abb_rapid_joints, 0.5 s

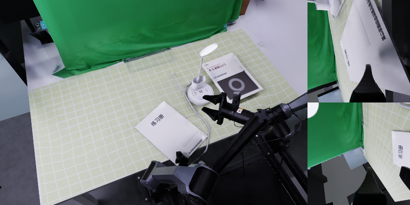R joints 87 75 -33 82 -49 51, 184 1 215, 77 55 -31, -42 8 -90, 53. L joints -140 118 -19 52 59 -93, 57 151 10, 86 -16 -48, -47 9 -88, 51. Camera -208 366 1040, 49 -17 -86, -33 -94 0
T_ROB_R: MoveAbsJ [87.3,74.7,-33.1,82.0,-48.8,51.4], vmax, fine, tool0;
T_ROB_R: g_MoveTo 53.3;
T_ROB_L: MoveAbsJ [-139.8,118.0,-18.9,52.1,58.8,-92.6], vmax, fine, tool0;
T_ROB_L: g_MoveTo 50.6;

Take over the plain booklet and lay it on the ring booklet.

T_ROB_R: MoveAbsJ [87.4,75.2,-33.7,82.0,-48.3,51.1], vmax, fine, tool0;
T_ROB_R: g_MoveTo 52.4;
T_ROB_L: MoveAbsJ [-137.7,109.2,-14.2,53.3,62.5,-89.2], vmax, fine, tool0;
T_ROB_L: g_MoveTo 17.3;
